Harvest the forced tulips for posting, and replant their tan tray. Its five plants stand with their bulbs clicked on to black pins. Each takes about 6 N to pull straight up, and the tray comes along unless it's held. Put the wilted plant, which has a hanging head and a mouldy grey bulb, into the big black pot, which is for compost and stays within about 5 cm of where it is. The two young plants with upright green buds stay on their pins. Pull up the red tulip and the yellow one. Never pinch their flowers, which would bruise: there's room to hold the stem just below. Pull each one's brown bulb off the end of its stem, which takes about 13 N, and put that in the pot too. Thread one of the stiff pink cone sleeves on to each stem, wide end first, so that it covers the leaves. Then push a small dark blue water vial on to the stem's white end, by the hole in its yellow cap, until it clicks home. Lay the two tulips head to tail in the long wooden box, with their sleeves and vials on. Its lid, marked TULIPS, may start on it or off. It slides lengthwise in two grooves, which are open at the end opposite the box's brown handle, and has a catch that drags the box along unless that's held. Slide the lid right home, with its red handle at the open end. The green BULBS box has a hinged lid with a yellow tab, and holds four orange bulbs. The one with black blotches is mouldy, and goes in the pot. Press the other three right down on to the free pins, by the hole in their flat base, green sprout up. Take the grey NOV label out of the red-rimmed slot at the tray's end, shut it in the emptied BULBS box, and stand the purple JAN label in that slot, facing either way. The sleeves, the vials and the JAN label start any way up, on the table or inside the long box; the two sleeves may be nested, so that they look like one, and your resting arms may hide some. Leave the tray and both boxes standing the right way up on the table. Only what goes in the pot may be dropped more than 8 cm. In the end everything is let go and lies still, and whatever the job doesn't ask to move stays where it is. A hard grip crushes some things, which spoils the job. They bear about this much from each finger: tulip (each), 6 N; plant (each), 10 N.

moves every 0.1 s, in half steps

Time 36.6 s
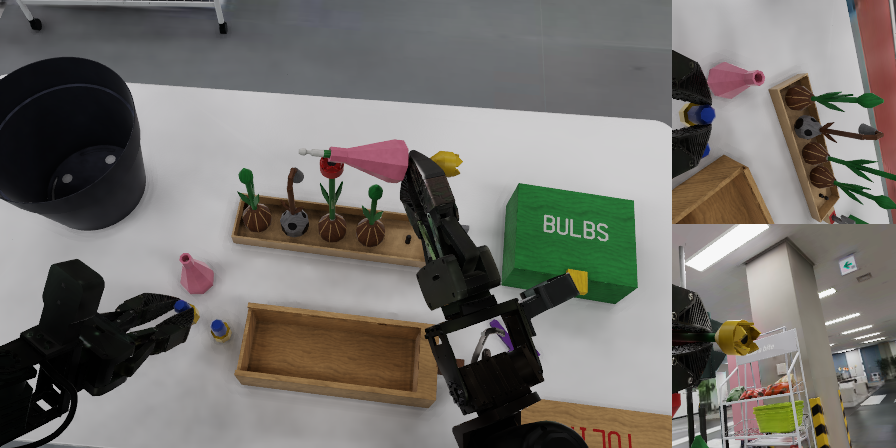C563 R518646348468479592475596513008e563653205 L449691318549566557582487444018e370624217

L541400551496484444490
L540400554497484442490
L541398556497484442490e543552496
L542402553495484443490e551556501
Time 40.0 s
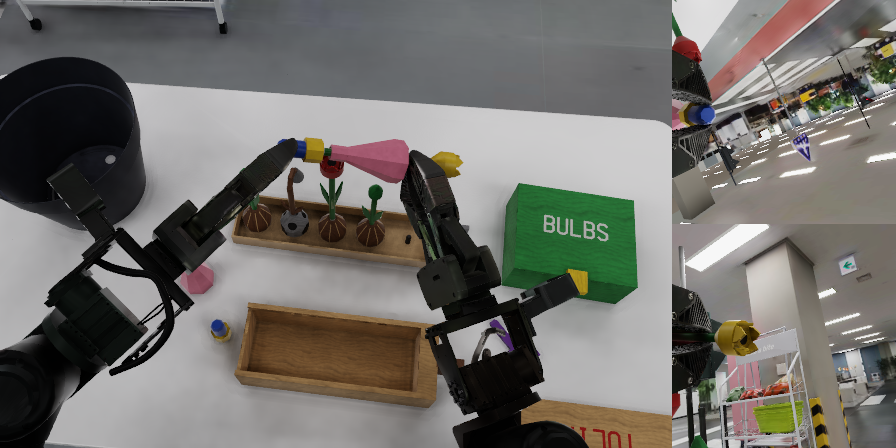C563 R518646348468479592475596513008e563653205 L487638345568499573530409470018e406652222

L509502497
L509502495
L509504495
L509504495
L509502495
L507502495
L505502496
L505502496
L505502496
L505500496
L505500496
L505502496
L505502496
L505500496
L505500496
L505502496
L505502496499500498516
L505500496499500498516
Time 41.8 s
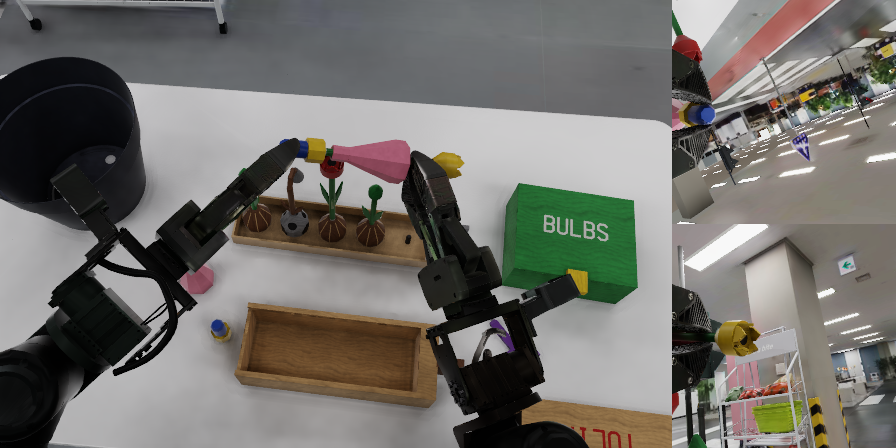C563 R518647348468480592475596513008e563653205 L488638345568498573529409471023e407653222

L503502497500502500513
R505498502 L494500502500500500506
R505498502 L494500502
R505498502 L495500504
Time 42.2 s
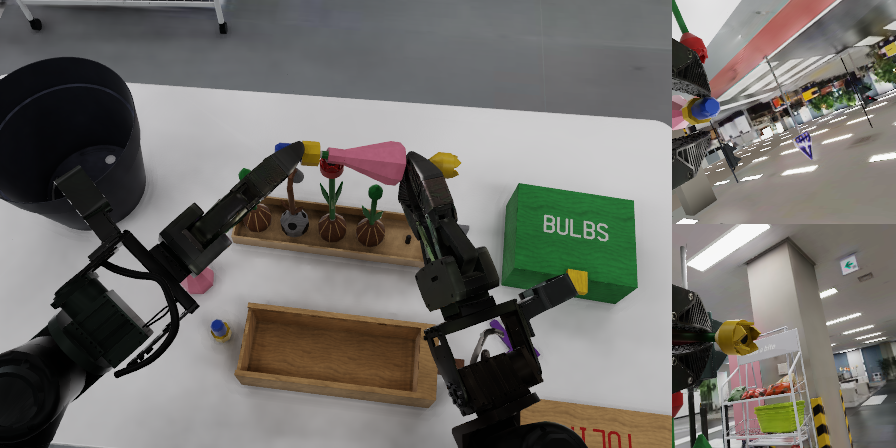C563 R517646348467479592475596513008e563653205 L489638345569498572528409471033e407652222

R505500502 L495500504
R503500503 L495500504
L497500503
hold
L478500478
L457500456
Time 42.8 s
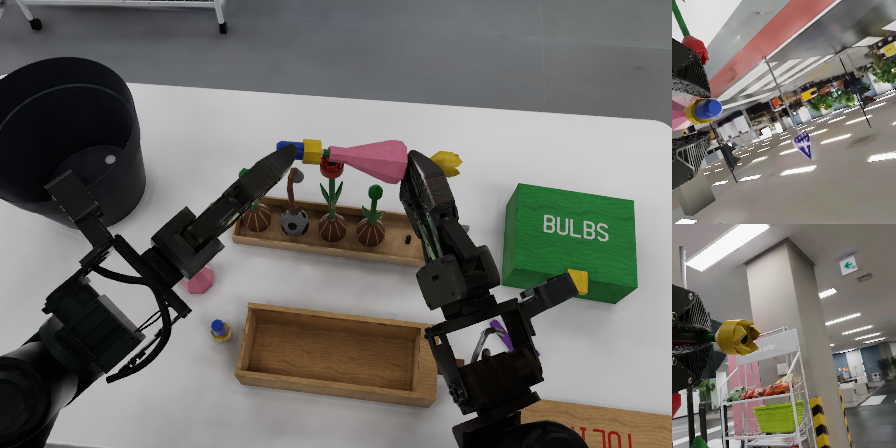C563 R518646348468479592475596513008e563653205 L485638342569498572528409471033e405651219

L439520451506500513500
L430536457513500525500
R493534467469500496500e519488462 L419558467519500538500
R483568434436500493500e518482430 L414570473525502547500
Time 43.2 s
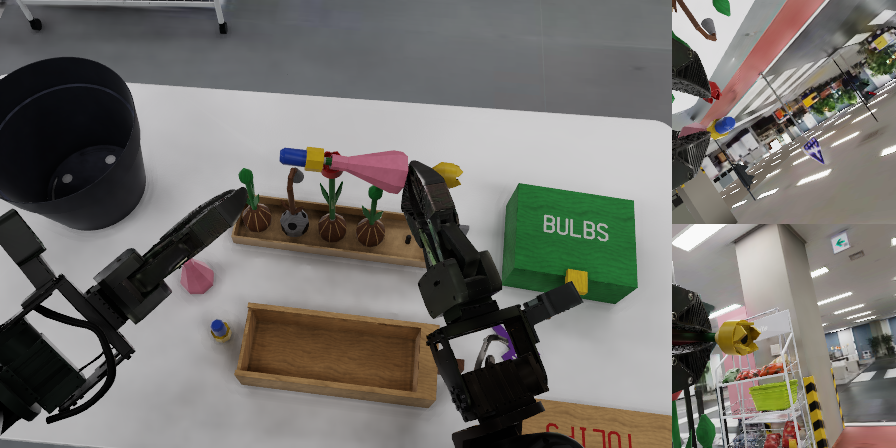C563 R518653345468497595478597496008e564652202 L471646334569504572546421460033e393644209

R471572411430496495500 L409578475526502550500
R472566414432496494500 L409578475526500550500
R476568417430498493500 L410580474523500549500
R474562420432498494500 L412580473523502549500
